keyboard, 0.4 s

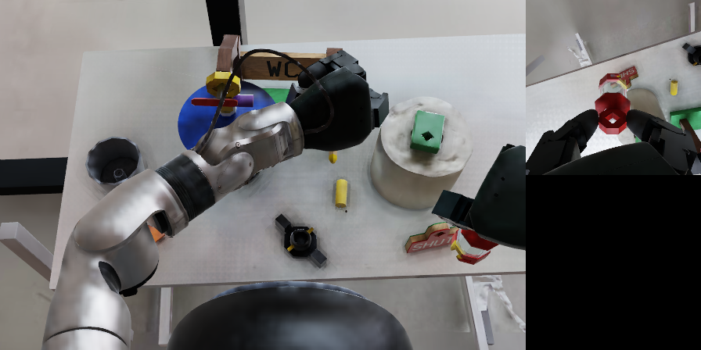R 212 565 232, 7 97 25, -96 0 29, 28, tips -14 68 131, -15 104 129, -50 44 61. L 69 605 423, 0 70 71, 100 3 -3, 38, tips 29 62 122, 32 108 128, 53 42 46. Camera 766, -3 89 46, 100 3 0

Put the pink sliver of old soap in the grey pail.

R> x28 L> f3 w3 z7
